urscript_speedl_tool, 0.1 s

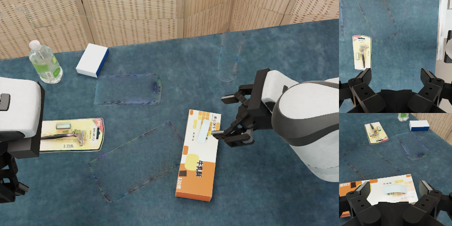R 119 646 317, -68 70 24, 32 -1 95, 85. L -233 477 156, 1 100 1, 10 1 -100, 85. Camera 801, 0 89 45, 100 0 0

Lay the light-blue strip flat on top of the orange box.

speedl(in_tool([0.015, 0.009, 0.008, -0.14, -0.03, 0.00]), a=5) # right
rq_move(0) # right
speedl(in_tool([0.000, 0.000, 0.000, 0.00, 0.00, 0.00]), a=5) # left
rq_move(0) # left
